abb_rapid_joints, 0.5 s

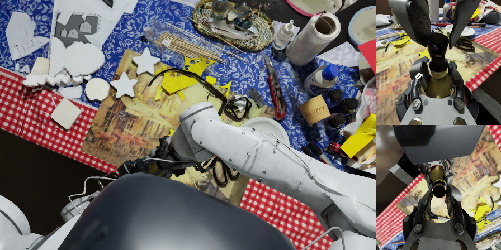R joints -16 -75 -7 -97 -35 -52 52, 212 83 95, -35 30 -89, 65 76 0, 32. L joints 130 -95 -86 -95 118 -20 39, 210 83 33, 84 -52 -16, -53 -85 0, 44. Camera 193 6 1028, 14 6 -99, 38 -92 0
T_ROB_R: MoveAbsJ [-16.3,-74.8,-6.9,-96.8,-34.9,-52.3,52.3], vmax, fine, tool0;
T_ROB_R: g_MoveTo 31.6;
T_ROB_L: MoveAbsJ [130.2,-94.6,-85.6,-94.6,117.5,-19.5,38.8], vmax, fine, tool0;
T_ROB_L: g_MoveTo 43.9;

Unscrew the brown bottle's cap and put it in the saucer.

T_ROB_R: MoveAbsJ [-10.8,-75.3,-11.3,-97.8,-33.4,-49.8,48.1], vmax, fine, tool0;
T_ROB_R: g_MoveTo 14.6;
T_ROB_L: g_MoveTo 27.0;
